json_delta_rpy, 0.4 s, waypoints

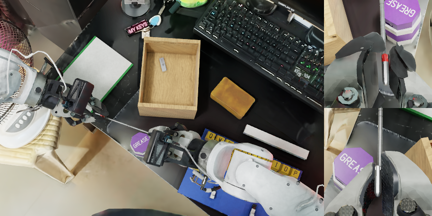R 359 55 167, 26 83 -49, 96 -16 23, 4. L 384 180 168, -9 -86 -50, -98 17 -12, 3. Camera 186 4 1079, 25 4 -97, 17 -98 0

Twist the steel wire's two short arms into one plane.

{"right": {"position": {"x": 3.5, "y": -1.1, "z": 0.6}, "rotation": {"roll": 0.7, "pitch": 5.0, "yaw": -0.1}, "grip": 0.00}, "left": {"position": {"x": -1.1, "y": 0.6, "z": 0.2}, "rotation": {"roll": -1.1, "pitch": -5.4, "yaw": 0.3}, "grip": 0.00}}
